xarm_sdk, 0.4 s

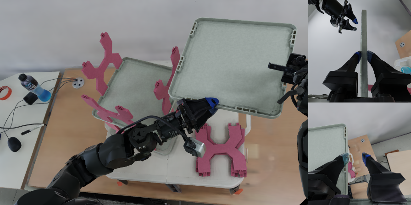R 381 -368 438, 74 -15 -66, -26 -96 -7, 34. L 307 -169 395, 51 -86 1, -1 -2 -100, 13. Camera -3 -203 993, 44 27 -86, 14 -96 -23
right.set_servo_cartesian([380.6, -368.4, 437.9, -173.9, -48.7, -19.8])
right.set_gripper_position(308)
left.set_servo_cartesian([306.9, -169.1, 395.0, -89.5, -1.0, -149.6])
left.set_gripper_position(123)

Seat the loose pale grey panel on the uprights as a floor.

right.set_servo_cartesian([387.3, -366.5, 439.6, -163.6, -53.4, -23.6])
right.set_gripper_position(313)
left.set_servo_cartesian([305.0, -121.4, 409.0, -90.1, -0.9, -149.8])
left.set_gripper_position(0)
